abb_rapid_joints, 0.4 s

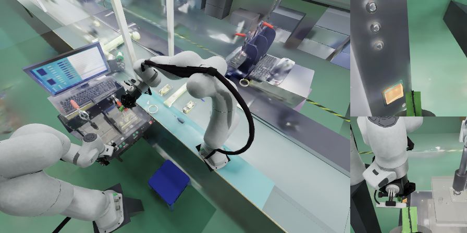R joints 21 15 6 -117 78 105 -128, 419 85 287, -37 88 -29, 92 39 -1, 0. L joints -39 3 30 -172 37 166 26, 259 345 -14, -7 18 -98, -94 -34 0, 0. Camera -204 11 1035, 47 -24 -85, -45 -89 0
T_ROB_R: MoveAbsJ [20.8,15.1,5.7,-116.8,77.7,105.3,-128.1], vmax, fine, tool0;
T_ROB_R: g_MoveTo 0.0;
T_ROB_L: MoveAbsJ [-38.7,3.3,30.5,-171.6,37.2,166.1,26.1], vmax, fine, tool0;
T_ROB_L: g_MoveTo 0.4;

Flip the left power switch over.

T_ROB_R: MoveAbsJ [20.7,17.4,5.5,-116.2,79.5,107.4,-130.3], vmax, fine, tool0;
T_ROB_R: g_MoveTo 0.2;
T_ROB_L: MoveAbsJ [-38.6,8.9,29.5,-168.9,34.8,168.3,26.9], vmax, fine, tool0;
T_ROB_L: g_MoveTo 0.2;
